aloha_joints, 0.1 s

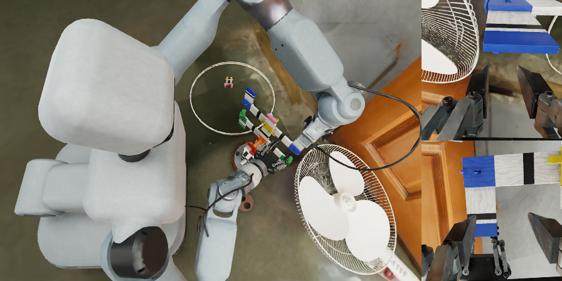R joints 145 -54 142 131 -131 23 -43, 427 102 498, 76 60 -24, -62 78 0, 57. L joints -69 -71 110 -92 -30 1 63, 525 140 499, 15 14 -98, -65 76 0, 29. Camera 159 -190 1290, 1 38 -93, 100 -3 0
[-1.200, -1.241, 1.919, -1.600, -0.517, 0.025, 1.097, 0.28, 2.536, -0.945, 2.483, 2.279, -2.279, 0.408, -0.753, 0.56]

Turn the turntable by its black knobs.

[-1.214, -1.238, 1.912, -1.595, -0.523, 0.018, 1.108, 0.29, 2.526, -0.945, 2.471, 2.295, -2.288, 0.411, -0.764, 0.57]
